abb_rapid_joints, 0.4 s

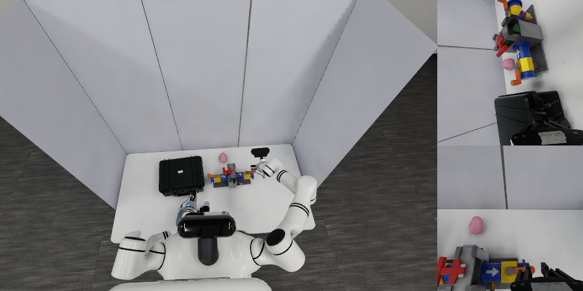R joints 51 77 -148 -63 64 38 40, 523 -274 171, 50 3 -86, 7 -100 0, 25. L joints -17 -115 155 84 -134 57 -182, 403 89 142, 85 -11 -51, -51 7 -86, 0. Camera -125 -44 1376, 56 -1 -83, -4 -100 -2
T_ROB_R: MoveAbsJ [50.8,77.2,-147.6,-62.9,63.5,38.3,40.4], vmax, fine, tool0;
T_ROB_R: g_MoveTo 25.1;
T_ROB_L: MoveAbsJ [-17.1,-115.4,154.5,84.2,-134.1,57.0,-181.8], vmax, fine, tool0;
T_ROB_L: g_MoveTo 0.0;

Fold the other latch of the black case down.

T_ROB_R: g_MoveTo 25.5;
T_ROB_L: MoveAbsJ [-17.9,-116.6,158.0,78.0,-130.9,56.4,-188.9], vmax, fine, tool0;
